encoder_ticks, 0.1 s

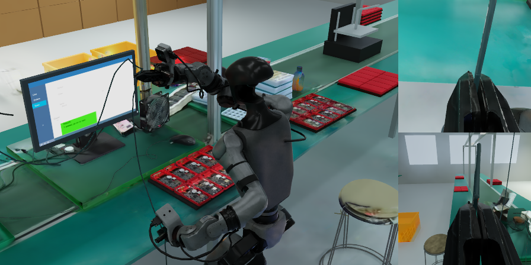R joints -133 17 7 49 60 32 5, 175 314 507, 5 98 18, 100 -5 0, 3. L joints 47 17 61 -1 -36 6 -68, 42 366 71, 89 -5 -45, 1 -99 14, 3. Camera -796 1013 958, 64 -61 -47, -69 -72 0
532,2236,2127,2600,2727,2415,2101,3,2584,2246,2746,2037,1641,2119,1271,3

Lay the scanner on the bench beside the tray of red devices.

536,2233,2133,2595,2735,2457,2091,0,2600,2239,2776,2070,1619,2112,1254,0
